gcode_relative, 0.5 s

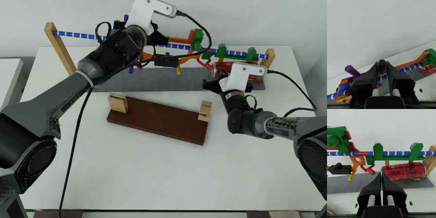R 464 -169 113, 94 8 -35, 1 -98 -18, 0. L 531 49 235, 85 -17 -50, -29 -94 -17, 18. Camera -4 -7 705, 50 2 -87, 1 -100 -1

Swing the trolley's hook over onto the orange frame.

T2 G91 G1 X1.1 Y0.2 Z-8.6 A-0.1 B-0.2 C0.0 S0.0
